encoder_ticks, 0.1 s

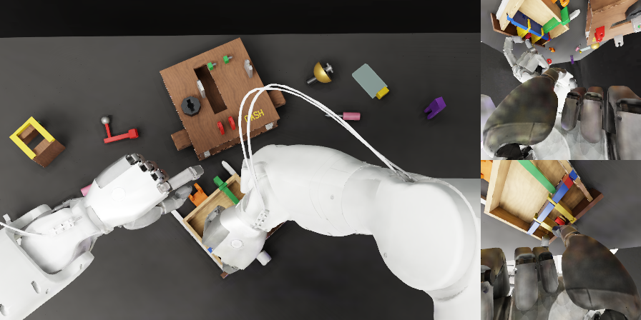R joints 105 -1 -62 75 -133 -48 27, 330 -10 52, 10 9 -99, 54 -84 -2, 14, tips -46 -80 192, -42 -100 191, -23 -75 100, -5 -78 94, 15 -85 83. L joints 79 -51 -20 91 -116 -44 8, 429 53 176, 27 -67 -69, 59 -45 67, 15, tips -39 85 193, -38 107 192, -17 77 102, 2 78 96, 21 80 84. Camera 260 -6 1026, 23 -3 -97, -11 -99 0
3246,2031,1340,2898,532,1501,2351,14,-46,-80,192,-42,-100,191,-23,-75,100,-5,-78,94,15,-85,83,2947,1465,1821,3078,729,1543,2142,15,-39,85,193,-38,107,192,-17,77,102,2,78,96,21,80,84

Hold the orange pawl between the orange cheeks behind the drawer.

3289,2018,1344,2945,541,1509,2354,17,-46,-80,192,-42,-100,191,-23,-75,100,-5,-78,94,15,-85,83,2947,1465,1821,3078,729,1543,2142,18,-39,85,192,-38,106,192,-17,77,102,2,78,96,21,80,84
